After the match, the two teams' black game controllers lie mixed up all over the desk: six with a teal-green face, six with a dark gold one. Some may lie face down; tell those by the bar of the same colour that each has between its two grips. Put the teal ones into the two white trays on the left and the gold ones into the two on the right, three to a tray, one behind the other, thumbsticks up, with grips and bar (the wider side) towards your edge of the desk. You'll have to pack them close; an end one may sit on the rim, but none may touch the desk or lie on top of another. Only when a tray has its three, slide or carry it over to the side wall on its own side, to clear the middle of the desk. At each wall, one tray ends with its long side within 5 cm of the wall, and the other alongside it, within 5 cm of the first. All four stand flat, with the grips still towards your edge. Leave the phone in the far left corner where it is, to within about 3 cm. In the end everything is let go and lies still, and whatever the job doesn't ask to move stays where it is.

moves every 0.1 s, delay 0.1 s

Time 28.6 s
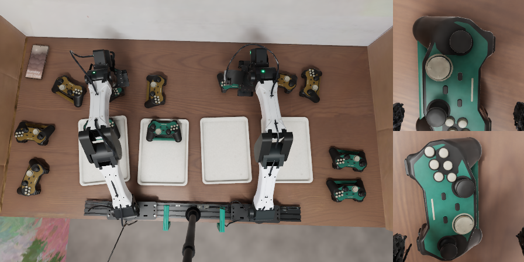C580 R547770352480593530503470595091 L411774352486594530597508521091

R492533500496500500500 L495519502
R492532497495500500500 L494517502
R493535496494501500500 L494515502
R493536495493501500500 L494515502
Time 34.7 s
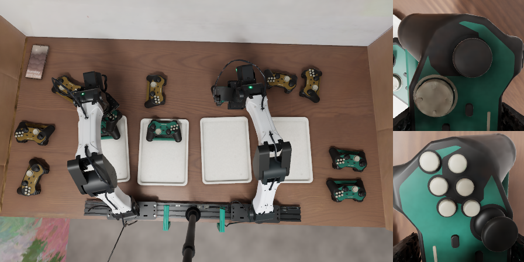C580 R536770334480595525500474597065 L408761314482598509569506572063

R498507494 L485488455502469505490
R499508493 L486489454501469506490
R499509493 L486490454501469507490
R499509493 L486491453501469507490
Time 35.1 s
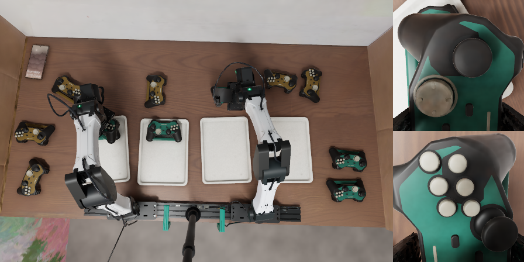C580 R536774334479594527500473596065 L405761299478598502542508590063

R499510493 L486492453502469508490
R499511493 L486491455502470509490
R499512492 L487492457502470509490
R499513492 L487499463502473509490
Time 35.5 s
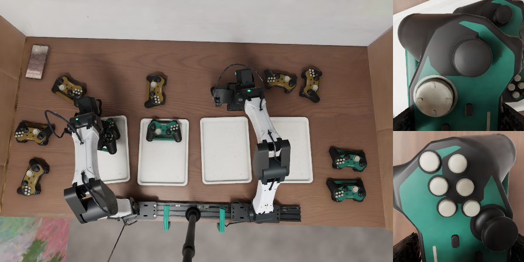C580 R536775335479594528501471596065 L403760285475597495515509599063

R499515492 L488505468502475508490
R499513492 L489512479501482507490
R499511492497500500490 L490515490501488507490
R499512491496500500490 L491516496501493506490
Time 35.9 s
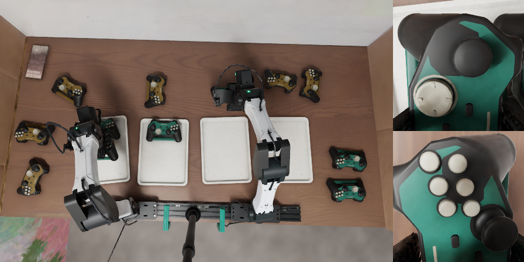C580 R536776335479593529501470596065 L401764279473596491495508600063

R499512491497500500490 L492518496499495505490
R499511491497500500490 L493519496498497504490
R499510491497500500490 L494518496497498503490
R499507493 L494516496497498503490
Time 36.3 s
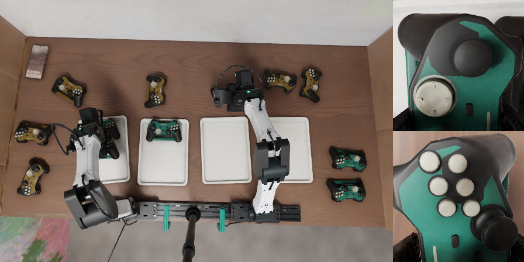C580 R536778334479594527501472596065 L401770280472596492493506600063

R498504496 L494515497497498503490
R499503497 L494514496497498504490
R499502499 L495512496498499504490
R500500500 L495508495498499504490
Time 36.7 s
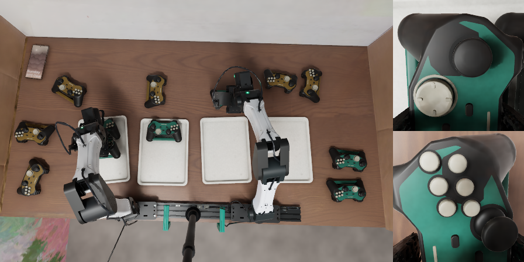C580 R536779332479594526501474596065 L400775281472596491492506599063

L495507495498499503490
L495508496498499503490
L495507495497499503490
L496508495497499503490
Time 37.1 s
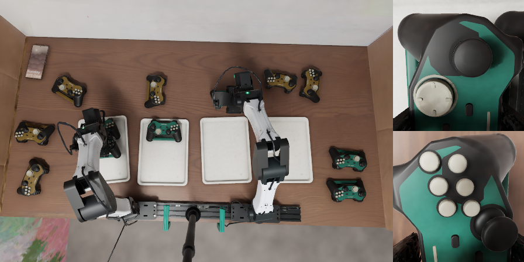C580 R536779332479594526501474596065 L400777281472596491492507599063

L495508496498499503490
L495506495498499503490
L496504494497499503490
L496503495498500503490
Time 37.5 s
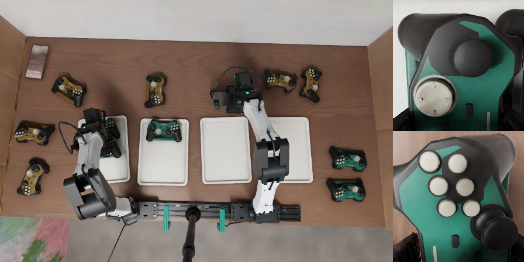C580 R536779332479594526501474596065 L400778281472596491492507599063

L496502495498500503490
L496502495498499503490
L496501495498499503490
L496501496498499503490
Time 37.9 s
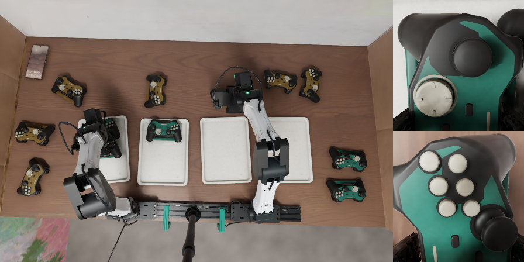C580 R536779332479594526501474596065 L400779281472595491491507599063

L497500497499500503490
L498500498
hold
hold
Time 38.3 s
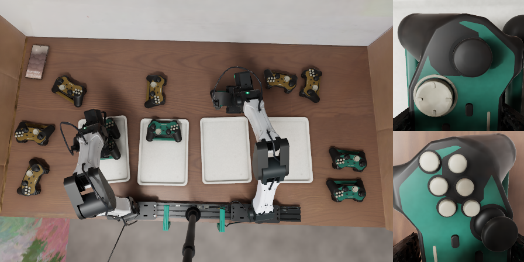C580 R536779332479594526501474596065 L399779280470595489491508599063

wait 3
R500502500 L500503501499500499490
R500505501 L500506501499500498490
R501508500 L500510501498500497490
R502511498 L501511502498500496490
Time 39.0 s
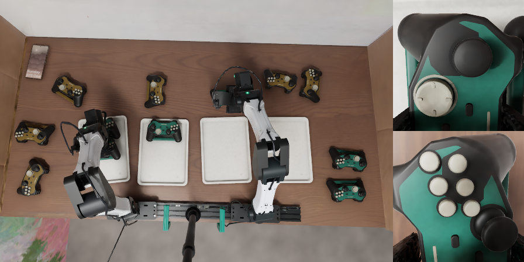C580 R536779334479594528501472596065 L399780280470595488491509599063

R502514496 L501508502498500497490
R502515495498500499490 L501504503
R502514493 L500501505501500498514
R502512492 L500500505501500498514
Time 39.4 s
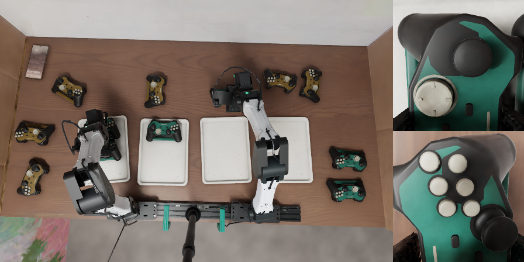C580 R536781334479594529501471596065 L399782279470594486491512599063

R502510493 L500500505501500498512
R502509493 L500500505
R503509493 L500500505
R502507494 L501501503
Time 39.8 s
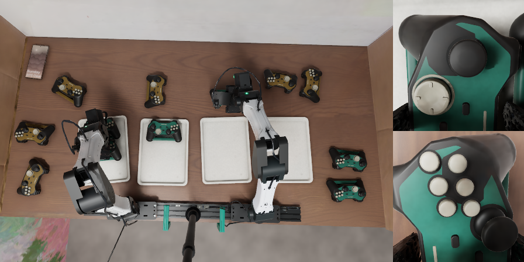C580 R536782334479594528501472596065 L399782279470595486491512599075

R501504497499500499514 L501501502
R501501499500500500514
R502501500500500500512
R501501498
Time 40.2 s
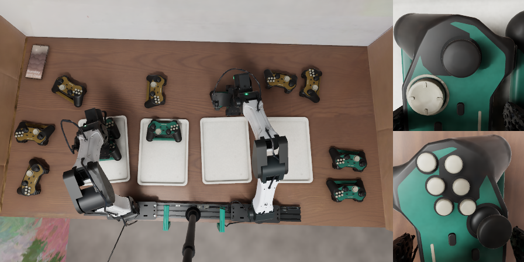C580 R536783333479594527501472596078 L399782280472595487491511599075

R500501498
hold
L501489500
L502479501
R501490498 L503467503
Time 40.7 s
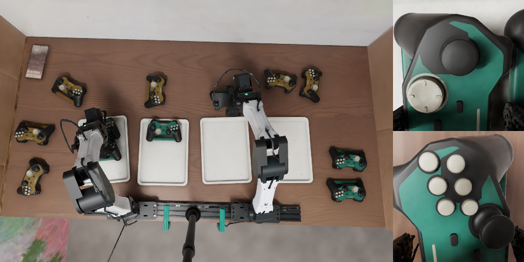C580 R536783333479594527501473596078 L399781280473595485491513599075

R502479497 L504458505503500501500
R502464498 L500455514506502502500
R501449503504500500500 L497458520506504503500
R504436510508500501500 L492470528505508503517
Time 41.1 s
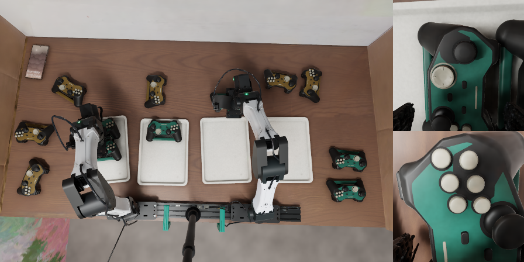C580 R536783328480596519500480598078 L399770281473595485491513599075

R507429515510501501500 L488480532505511503517
R518436519510502499514 L485490534503513503508
R528447522510504498514 L484497533500514503500
R537460523509505496507 L482498535500514504500
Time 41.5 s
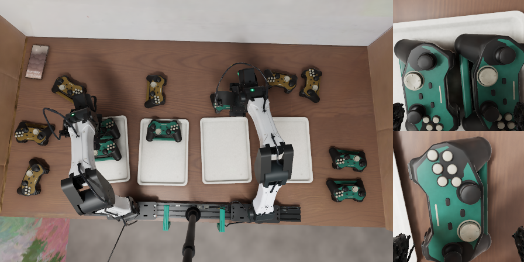C580 R540768330481596522503478598091 L395763294470595494502507600091

R542466523508505495500 L480497536501514505500
R543471523507505494500 L478496535501514506500
R543477523507505494500 L477496534500514507500
R544486521505505493500 L476496533500514507500
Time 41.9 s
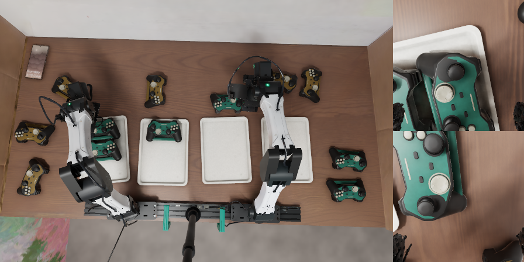C580 R553760335486595528508473596091 L389763307467594502516504599091

R544493519503506493500 L476496533500514507500
R545494519502506493500 L476496533499513508500
R545493519503506493500 L477497533499513508500
R543493519504505493500 L478497532499512508500
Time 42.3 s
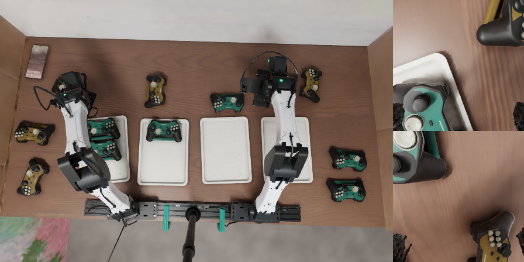C580 R567759339493595530514472595091 L383762320463593509529503596091

R541493518503505493500 L479497529499511508500
R538495516502504494500 L480497526499510507500
R536495515503504494500 L481498524499510507500
R533496513503504494500 L483498522499509507500
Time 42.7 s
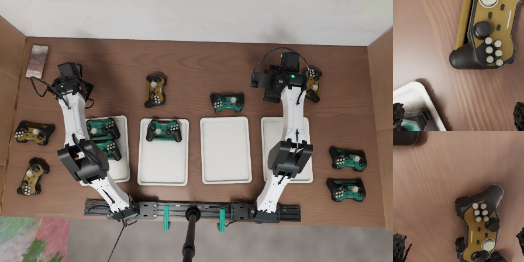C580 R578759343498595531517470594091 L378762330460591514539503592091

R531495512503504494500 L484498521499508507500
R528496512502503495500 L485498519499507506500
R527497511502503495500 L486498517499506506500
R525499510502503496500 L487499514499505506500
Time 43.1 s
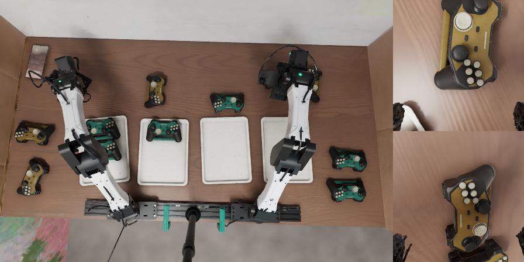C580 R585760346502595532519468593091 L375762336458589518546504589091

R523500509502503496500 L488500513498504505500
R520501509502503496500 L489501512498504505500
R518503508502502496500 L490503510498503505500
R515504507502502496500 L492506506498503504500
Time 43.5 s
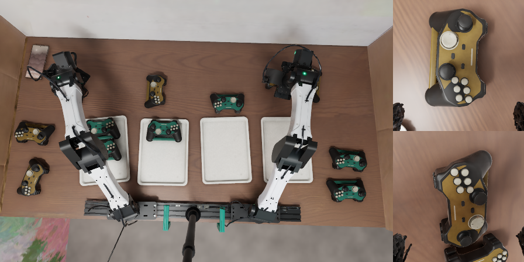C580 R590762347504595532521468592091 L372762342456587521551505586091

R514504507502501497500 L492507504498502504500
R511504504501501497500 L493505503499501503500
R510507503 L494505502499500503500
R509509503 L495506502500500503500
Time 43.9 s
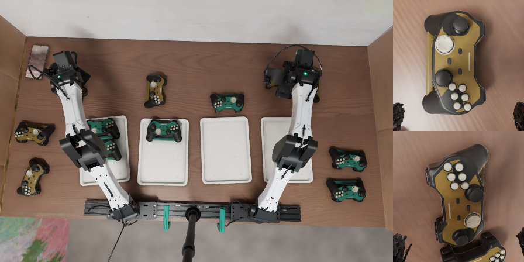C580 R592762349506594535522465591091 L371764343456587521553507585091

R508509501 L495504502500500503500
R508512499 L497507499
R508513499 L497511497498499502500
R507511498 L498511496497499502500
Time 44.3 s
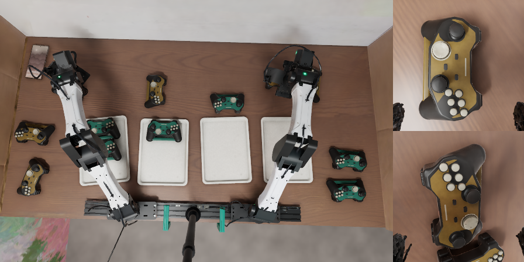C580 R592764350506593535521464591091 L370764345455586524554504584091

R507508498 L498512494496499501500
R508506499 L499512493496499501500
R508504500 L499512493496499501500
R508504500 L499511493496499501500
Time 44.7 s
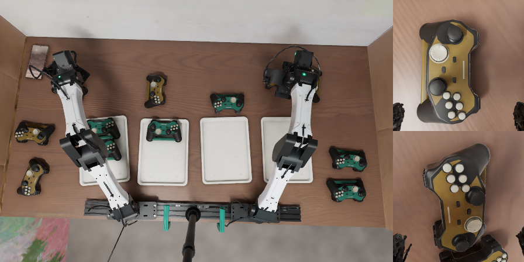C580 R592765349506594535521465591091 L370764346455586524553505584091

R507504500 L499510493496499501500
R506503500 L499508495497499501500
R504502500 L499505497
R502500501 L500504498
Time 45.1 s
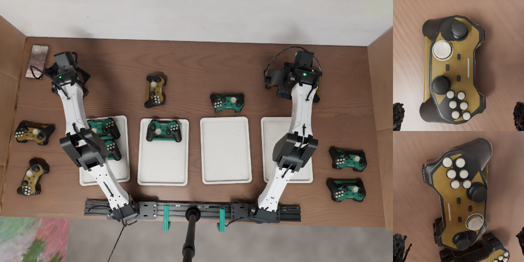C580 R594766349507594534522466591091 L370766344454586521553507585091

L500502499
hold
hold
R500498501
